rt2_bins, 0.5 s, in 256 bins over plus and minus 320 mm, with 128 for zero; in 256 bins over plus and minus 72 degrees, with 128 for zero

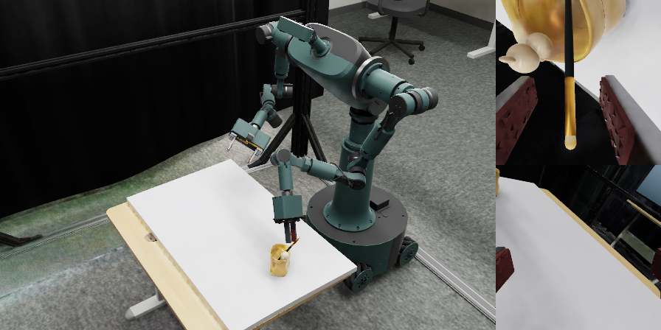R 369 -89 185, 82 53 -24, 57 -68 46, 86. L 443 337 109, 28 57 -77, -79 -32 -53, 37. Camera 1266 1301 1268, -46 -68 -56, -83 56 0

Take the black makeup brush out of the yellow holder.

0 122 151 117 104 112 148 0 128 128 128 128 128 128 144
